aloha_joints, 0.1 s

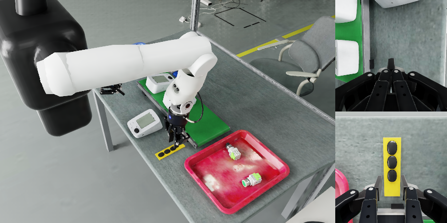R joints -89 -14 150 -88 108 -22 -17, 315 -191 43, -13 -1 -99, -4 100 0, 34. L joints -25 46 -84 -122 -96 0 -50, 256 152 75, 54 -33 -77, -82 -3 -57, 0. Camera -60 -775 870, 37 62 -69, 86 -52 0
[-0.436, 0.811, -1.465, -2.124, -1.673, 0.007, -0.873, 0.00, -1.560, -0.241, 2.617, -1.538, 1.876, -0.383, -0.293, 0.39]

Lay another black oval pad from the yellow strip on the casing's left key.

[-0.436, 0.811, -1.465, -2.124, -1.673, 0.007, -0.873, 0.00, -1.531, -0.228, 2.616, -1.511, 1.882, -0.375, -0.293, 0.39]
